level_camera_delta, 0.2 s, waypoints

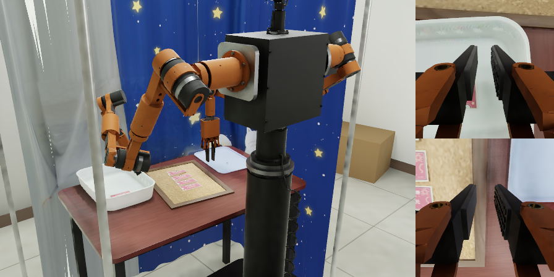R 12 716 1701, 0 100 0, 88 0 48, 19. L -295 681 1485, 31 93 20, 53 1 -85, 15. Camera 804, 0 34 94, 100 0 0

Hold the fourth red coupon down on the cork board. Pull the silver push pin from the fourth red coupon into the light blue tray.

R470499458500500500501 L561506505508502487485
